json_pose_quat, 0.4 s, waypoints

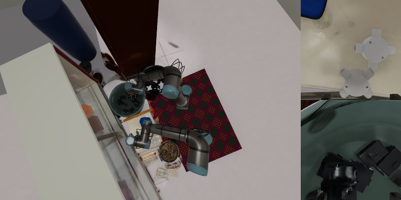R 569 -419 211, 4 3 -100, 30 95 4, 81. L 661 82 321, 7 14 -99, -27 96 11, 76. Camera 450 -31 1459, -6 -21 -98, -95 30 -1
{"right": {"position": [0.569, -0.419, 0.211], "rotation": [0.018, 0.150, 0.988, 0.020], "gripper": 0.081}, "left": {"position": [0.661, 0.082, 0.321], "rotation": [0.044, -0.134, 0.988, 0.062], "gripper": 0.076}}

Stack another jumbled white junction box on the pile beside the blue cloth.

{"right": {"position": [0.500, -0.283, 0.302], "rotation": [0.018, 0.150, 0.988, 0.019], "gripper": 0.080}, "left": {"position": [0.667, 0.084, 0.319], "rotation": [0.045, -0.123, 0.989, 0.064]}}
